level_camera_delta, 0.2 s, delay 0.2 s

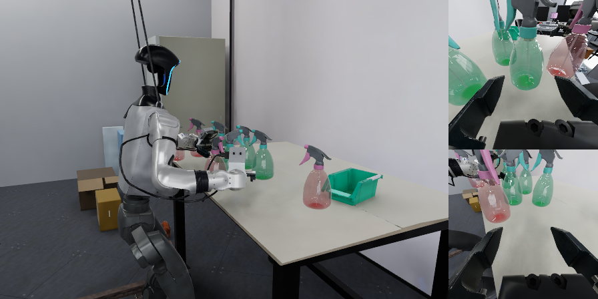R 45 332 1072, 10 25 96, 99 0 -10, 82. L -28 330 1367, 67 23 -71, -72 -2 -69, 82. Camera 409, 0 22 98, 100 0 0

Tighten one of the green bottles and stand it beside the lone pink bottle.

R506482505503505500470 L530502472500500500500
